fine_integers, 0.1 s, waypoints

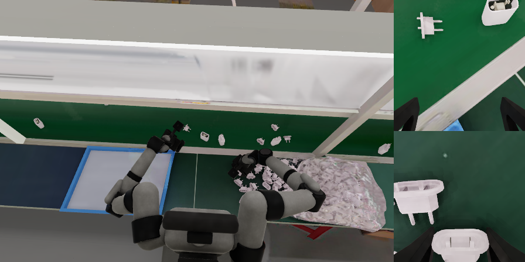R 357 -194 19, -18 17 -97, 68 73 0, 45. L 484 140 113, 48 -35 -81, -58 -81 0, 74. Camera -83 1 1221, 49 3 -87, 6 -100 0
35715,-19438,1901,-10629,-27018,-1413,4523,48389,13954,11317,26774,-8624,8779,7371

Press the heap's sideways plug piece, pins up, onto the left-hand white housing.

35065,-17529,3407,-10736,-26955,-1396,3889,47413,16528,11537,26778,-8594,8854,7428
